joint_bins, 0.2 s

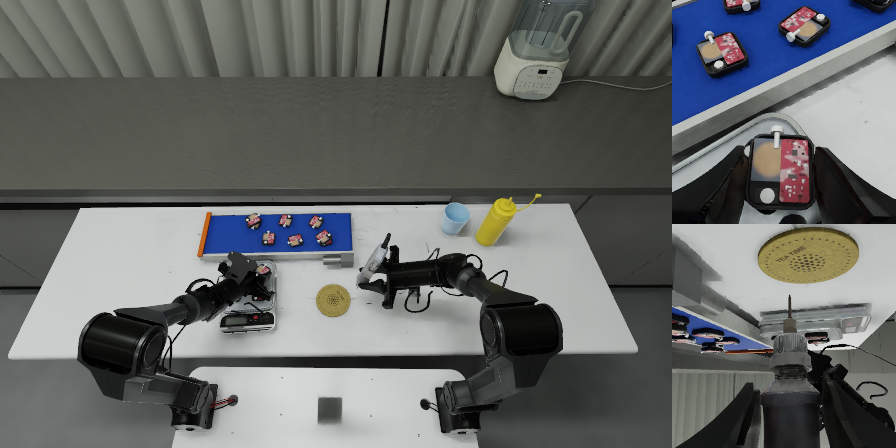R joints 5 90 -38 79 57 50, 263 -88 128, 16 84 -51, -98 18 0, 33. L joints -15 85 -21 32 -22 -17, 306 185 69, 68 -33 -66, -49 -87 -7, 36. Camera -133 -25 933, 57 1 -82, 1 -100 0

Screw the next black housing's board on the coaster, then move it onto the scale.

128 128 128 128 128 128 21 131 131 127 126 129 129 64
